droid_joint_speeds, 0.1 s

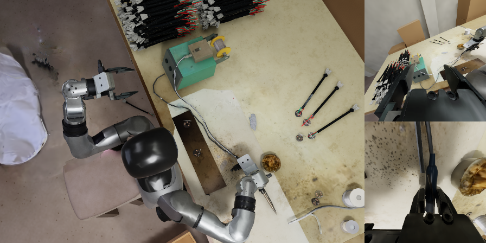R joints -79 -63 71 -12 8 48 64, 310 -150 14, 19 4 -98, 97 12 19, 18. L joints 91 11 132 -15 -99 33 -84, 20 239 331, 95 -9 -29, -19 -93 -32, 59. Camera 14 -166 1153, 11 27 -96, 93 -38 0

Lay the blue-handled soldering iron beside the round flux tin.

[0.01, -0.01, -0.01, -0.03, 0.00, 0.01, 0.00, 1.00, 0.00, 0.00, 0.00, 0.00, 0.00, 0.00, 0.00, 0.27]
